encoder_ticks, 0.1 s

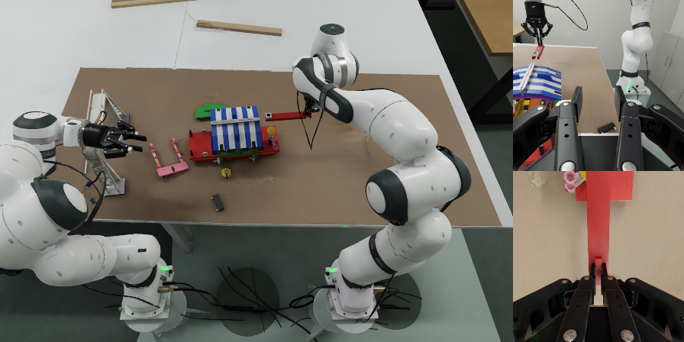R joints 11 3 5 -106 3 106 -81, 534 -210 213, -4 3 -100, 99 12 -3, 8. L joints 4 -15 27 -138 -53 66 127, 330 346 299, -12 -99 -11, -99 11 9, 39. Camera -189 -7 1126, 46 -1 -89, 0 -100 2
2176,2079,2100,841,2077,3257,1126,8,2099,1882,2359,482,1440,2797,3497,39

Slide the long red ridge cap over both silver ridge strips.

2181,2089,2106,843,2054,3281,1143,0,2099,1882,2359,482,1440,2797,3497,39
